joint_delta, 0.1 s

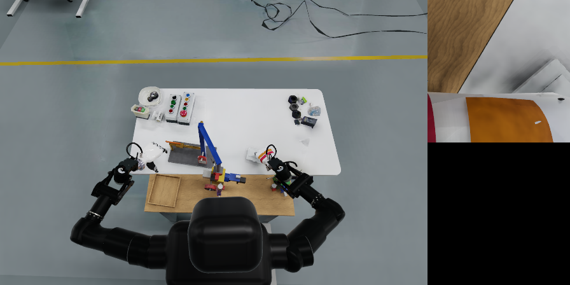R joints 40 -36 29 85 -125 24 -10, 448 -242 52, -14 18 -97, 85 53 -3, 94, tips -73 87 180, -76 204 194, -69 120 144, -87 119 134, -108 124 126. L joints -25 59 -56 -95 117 -21 -13, 406 282 152, -16 -33 -93, 94 -33 -4, 94, tips -2 115 175, -4 228 175, 17 144 132, 32 153 122, 53 161 116. Camera -15 8 1237, 44 1 -90, 1 -100 -1

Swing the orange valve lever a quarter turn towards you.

Rt500500500 L458468514519519464516500
